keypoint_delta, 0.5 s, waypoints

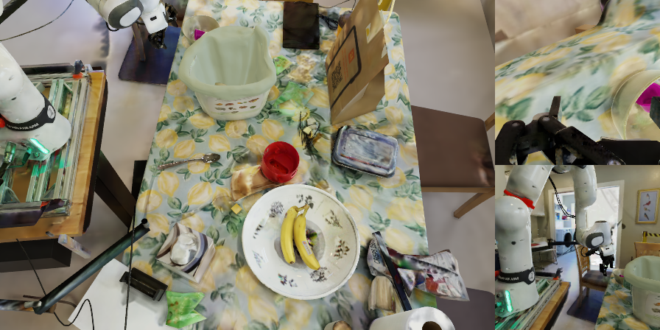R -272 973 1016, 13 95 27, 41 -30 86, 88. Camera 1072, 1 89 45, 100 -1 0

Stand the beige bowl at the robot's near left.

R498493499500502499508497503
